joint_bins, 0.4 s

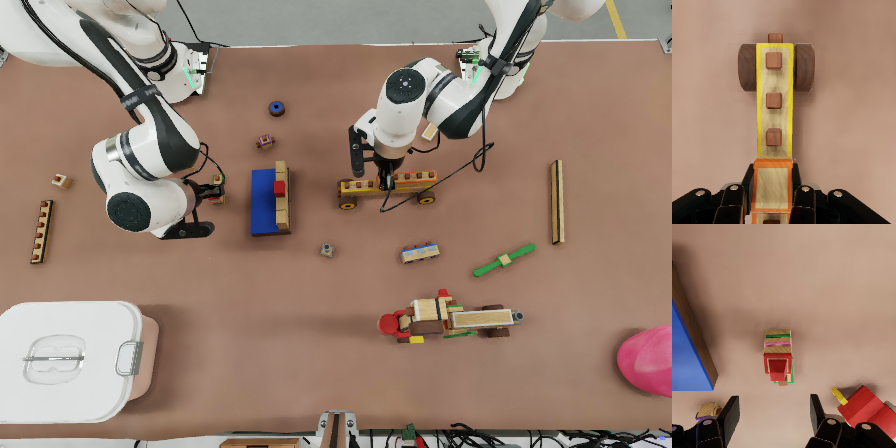R joints -5 25 26 -113 0 106 18, 420 -335 109, -54 -3 -84, 7 -100 -1, 63. L joints -45 17 0 -127 1 145 40, 393 136 94, 1 -1 -100, -100 -6 -1, 32. Camera 830 28 933, -35 -2 -94, 0 100 -2

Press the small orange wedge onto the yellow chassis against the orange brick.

128 128 128 128 128 128 128 182 128 133 128 130 130 124 129 0
